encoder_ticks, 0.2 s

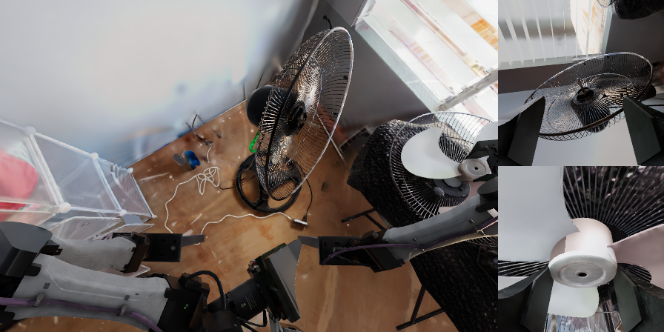R joints -53 126 106 -64 14 36, 238 -661 71, -12 -22 -97, -99 1 12, 64. L joints -109 80 44 20 -47 76, 18 -82 241, 47 -86 -18, -12 14 -98, 87. Camera 57 -9 726, 27 2 -96, 2 -100 -2
1441,3477,3257,1315,2202,2457,64,804,2960,2553,2278,1512,2918,87

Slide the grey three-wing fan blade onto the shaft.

1450,3445,3285,1256,2205,2467,23,803,2960,2553,2278,1512,2918,87
